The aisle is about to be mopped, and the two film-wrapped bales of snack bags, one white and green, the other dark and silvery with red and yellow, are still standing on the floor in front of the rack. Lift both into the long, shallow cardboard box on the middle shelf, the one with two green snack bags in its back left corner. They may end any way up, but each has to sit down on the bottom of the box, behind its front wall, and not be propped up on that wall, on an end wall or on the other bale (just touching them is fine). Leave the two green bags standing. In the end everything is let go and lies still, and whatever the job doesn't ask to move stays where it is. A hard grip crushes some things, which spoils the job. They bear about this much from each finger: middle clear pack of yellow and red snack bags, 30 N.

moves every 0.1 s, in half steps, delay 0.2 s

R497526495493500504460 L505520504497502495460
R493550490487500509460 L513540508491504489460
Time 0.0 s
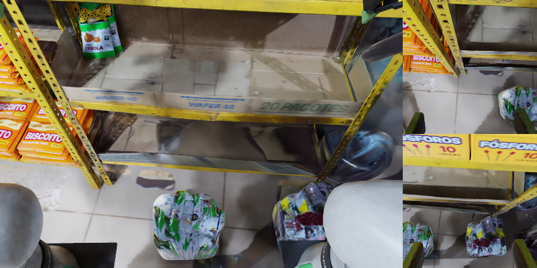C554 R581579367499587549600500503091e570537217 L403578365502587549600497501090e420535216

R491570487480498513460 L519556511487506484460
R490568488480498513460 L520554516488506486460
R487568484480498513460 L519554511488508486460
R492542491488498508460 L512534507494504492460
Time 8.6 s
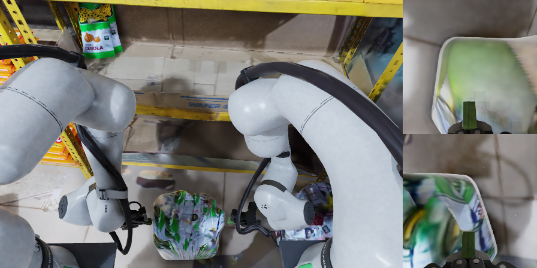C554 R526778345442578521576562481001e540613351 L454778343562577515572437528000e438614352

R489508502 L508510504505500497500
R488502503502502503500 L510502501502498496500e481506503
R487500502502504503500 L513498501501498494500e479506504
R486498500502504506500 L517498501502498492500
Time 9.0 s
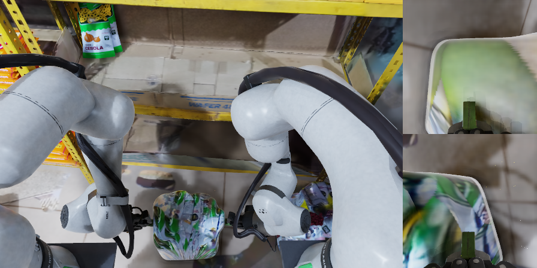C554 R524781345440576525574565483001e541617351 L457781343565573520569432525000e436619350

R480496499503504508500e521504506 L523496502502498489500
R476496499502502506500e522504507 L527496501502498489500
R476496499 L527496501502500492500
R476496499 L524496501501500494500
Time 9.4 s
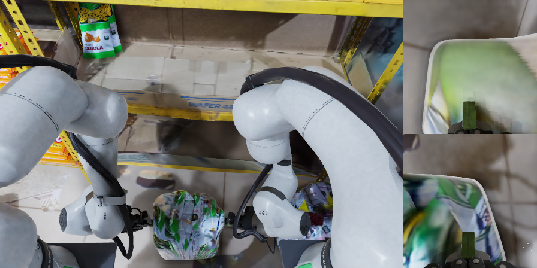C554 R523781345440575527573566482001e542618351 L457781343567571521567430526000e433620351

R476496499 L524496501
R476496499 L524496501
R476496499 L524496501
R476496499 L524496501
R476496499 L524496501
R476496499 L524496501
R476496499 L524496501
R476496499 L524496501
R476496499 L524496501
R476496499 L524496501
R476496499 L524496501
R476488499502498506500 L527488501
R473478499502498506500 L529480500501502494500
R469458497502498506500 L531458499502502492500
R466442496502498506500 L531442496502502492500
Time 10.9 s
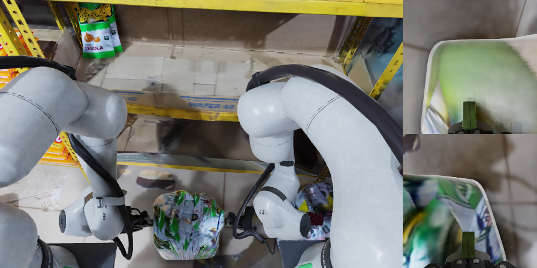C554 R523781345440574529573566481000e545617352 L457781343567570523566429526000e432620351

R465426490503498508500 L528426496502502492500
R463420484501498509500 L530418495501502490500
R464402478501498509500 L530402495501502490500
R464390478503498508500e511408517 L530390495502502489500
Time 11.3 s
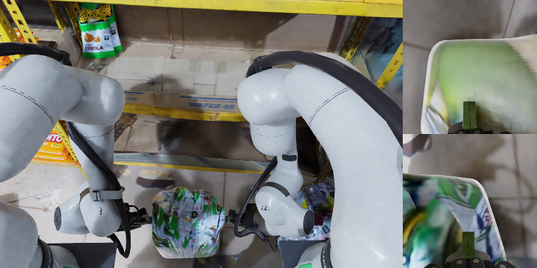C554 R523771344440574529573566482000e545608354 L457771343568570523565429525000e432611354

R469380482503498508500e515396512 L534378494502502489500e486396514
R473378489501498509500 L540376495501502487500e486392507
R482378502502496511500 L549378501499504488500
R487380509502494511500 L552378506499504488500
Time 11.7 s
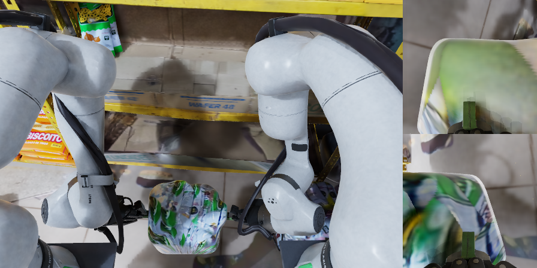C554 R523751341439574529572567482000e547590357 L457751342569568523564427525000e431593357

R494384513501496512500 L559382509499504488500
R497384514500498514500 L562384510499504488500
R497384517501498516500 L561384512499504488500
R497384517502496518500 L559384514499504488500
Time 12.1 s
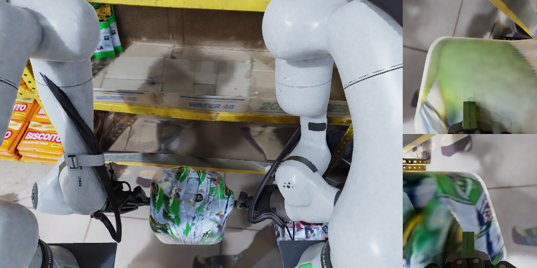C554 R527729343437572529571569483000e552568355 L461729345572565523561424524000e429571355

R496382515500496522500 L557382513499504488500
R493382512499496524500 L554382512499504488500
R496382512500498526500 L554382512499502488500
R497382509502498528500 L550382510498502487500
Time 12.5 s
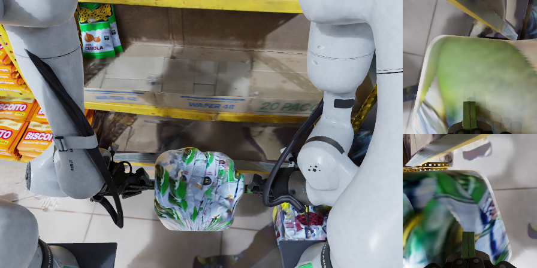C554 R533708347431566530565574483000e560548347 L467708349574563524558422523000e429550346

R498382508502500528500 L550382510500502486500
R501380509502500528500 L548382511499502484500
R504382509500500529500 L550384510499500484500
R507382510501500531500 L550386507499500484500
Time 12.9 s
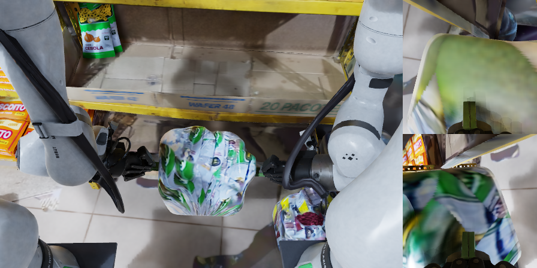C554 R537686350423556532553583483000e569531335 L472685353577558525554419523000e427530330

R510384512501502531500 L554386510500498481500
R513386508500504529500 L556386509498498479500
R516386506502504528500 L559388509498496479500
R518386505502504528500 L560388508498496479500
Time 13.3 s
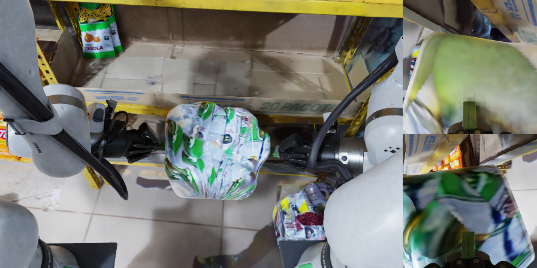C554 R543664354416542535538591482000e577519318 L478664357582551528545414525000e424517310

R521388503502504528500 L562388507499496477500
R521390503502504525500 L563390504500496474500
R518390502502504525500 L560390504498494472500
R517388501500506526500 L557388503497494471500
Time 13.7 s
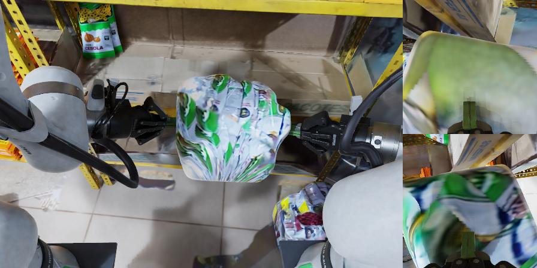C554 R551643357413528541522596481000e582512297 L487642360586540533532409527000e422510289

R512394504502508528500 L549390506498492468500
R507400507503508527500 L543398510500490467500
R494442502501502516500 L528442503500494481500
R485478496502498506500 L521476496500502493500
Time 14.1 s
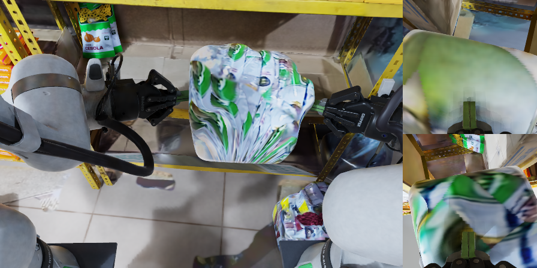C554 R558622359414513549504598481000e581510279 L494621363589522539511405530000e419509274

R481498493 L514494493
R482496495 L516492495
R485494496 L518490495
R485494496 L518490495
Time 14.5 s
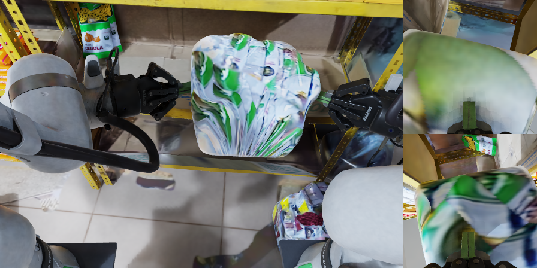C554 R559618360414510550500598482001e580510273 L495618364589519542506405530000e418509270

R485494496 L518490495
R485494496 L518488495
R485494496 L518488495
R485494496 L518488495
R485494496 L518488495
R485494496 L518488495
R485494496 L518488495
R481498515499502503500 L519492511503498493500
R478500536499508503500 L519494526502492489500
R476502559501514502500 L521498551503488486500
R478502568503516501500 L525496563503488486500
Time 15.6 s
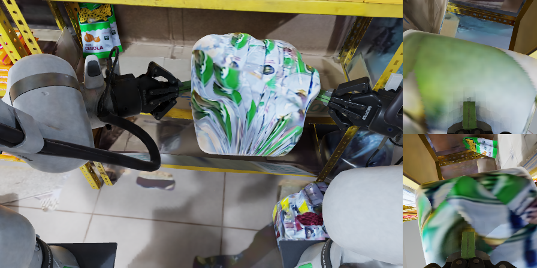C554 R559618362416509553499598482001e580510274 L495618366588517544503405530000e419509272

R479500559501514502500 L528492561502488489500
R481498558500516500500 L532492556501490490500
R483494562502518499500 L535486556501490490500
R482494555502516499500 L535488553502492492500
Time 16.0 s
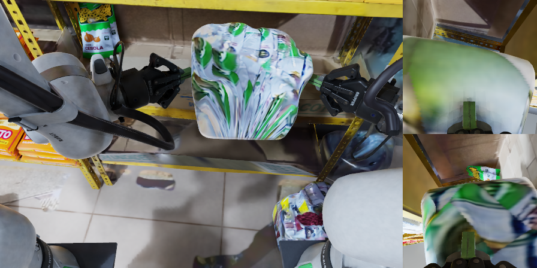C554 R559619375424510565498598482001e580509278 L495619379583511555493405529000e422509285

R482494555502514499500 L535490553502492492500
R486494562503516501500 L541488555501494490500
R484494556500514500500 L540486550502494492500
R484496556499512498500 L540488553503496493500
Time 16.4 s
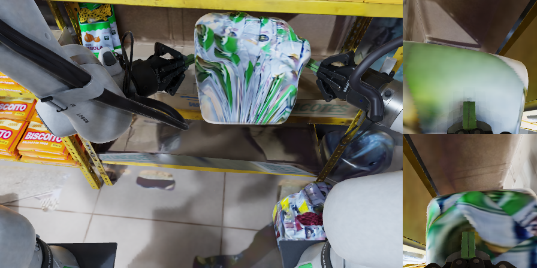C554 R561619386434511575497599483001e579509279 L496619389578508562487405528000e424511293

R486494559501516497500 L541486552503496493500
R486492559503514498500 L541486555503496493500
R483498562502512499500 L540490557501496494500
R485494565502514499500 L543488558501498494500
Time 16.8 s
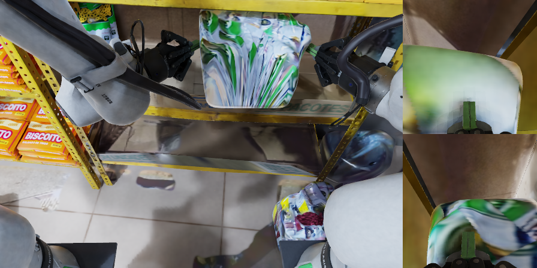C554 R564618401449512585496599484001e577509284 L498618404572504569481405526000e427514302

R485494565501514497500 L543486558501498494500
R484494563501510497500 L540490557502498496500
R484494566501508497500 L543488558502500496500
R481494551500506500500 L540488543
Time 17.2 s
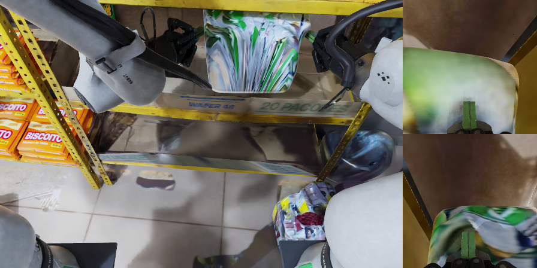C554 R567617413461513591496599485001e575510291 L501618417568503573477406525000e430517310

R477496552500504500500 L536488543501502497500
R474494555502502499500 L531486544502500496500
R478504565502504499500 L538496554
R480516557499502498500 L540508550
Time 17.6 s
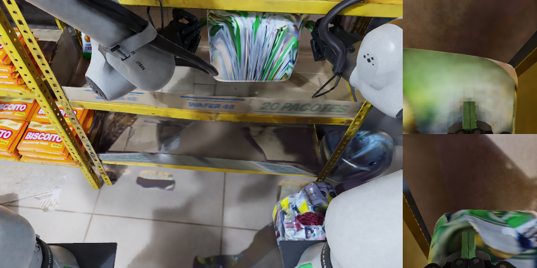C554 R569617424469513594496599485001e574511298 L503618427566502575476406524000e432521316

R482542524 L542534520
R480556506499496498500 L540550502
R476566497 L538558492502506499500
R476558499500496500500 L536552493e502536542
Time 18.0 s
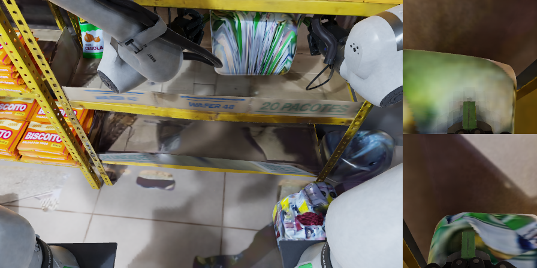C554 R571621433473515595497599484001e572514306 L505622436565502576475406524000e434525323

R473546503 L534540494e495530537
R471544503502494499500 L531538492502506499500
R470538491501494497500 L528530481501508502500
R472528483501494497500 L528520474501508504500
